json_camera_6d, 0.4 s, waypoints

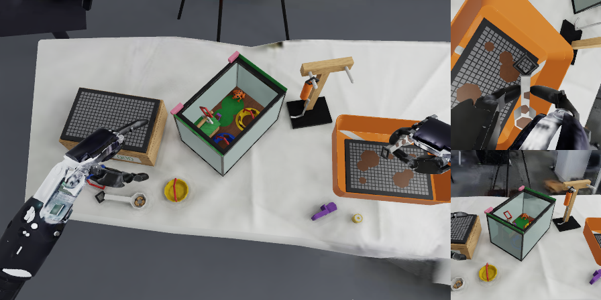R 358 -7 731, -42 2 91, -38 -91 -15, 9, tips 20 7 147, 12 44 143, 0 30 93, -13 21 91, -33 33 92. L -164 -6 697, 90 -7 44, 4 -97 -25, 94, tips 17 -30 146, 27 88 135, 28 31 78, 40 30 74, 52 31 72. Camera 770, 0 -37 -93
{"right": {"position": [0.358, -0.007, 0.731], "rotation": [-0.825, 0.409, -0.391, -0.379, -0.912, -0.154], "gripper": 0.009, "thumb": [0.020, 0.007, 0.147], "index": [0.012, 0.044, 0.143], "middle": [0.000, 0.030, 0.093], "ring": [-0.013, 0.021, 0.091], "little": [-0.033, 0.033, 0.092]}, "left": {"position": [-0.164, -0.006, 0.697], "rotation": [-0.442, -0.243, 0.863, 0.043, -0.967, -0.251], "gripper": 0.094, "thumb": [0.017, -0.030, 0.146], "index": [0.027, 0.088, 0.135], "middle": [0.028, 0.031, 0.078], "ring": [0.040, 0.030, 0.074], "little": [0.052, 0.031, 0.072]}}

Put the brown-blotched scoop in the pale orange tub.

{"right": {"position": [0.385, 0.015, 0.737], "rotation": [-0.726, 0.615, -0.307, -0.628, -0.776, -0.069], "gripper": 0.000, "thumb": [0.020, 0.007, 0.147], "index": [0.012, 0.044, 0.143], "middle": [0.000, 0.030, 0.093], "ring": [-0.013, 0.021, 0.091], "little": [-0.033, 0.033, 0.092]}, "left": {"position": [-0.164, -0.006, 0.697], "rotation": [-0.442, -0.243, 0.863, 0.043, -0.967, -0.251], "gripper": 0.094, "thumb": [0.017, -0.030, 0.146], "index": [0.027, 0.088, 0.135], "middle": [0.028, 0.031, 0.078], "ring": [0.040, 0.030, 0.074], "little": [0.052, 0.031, 0.072]}}
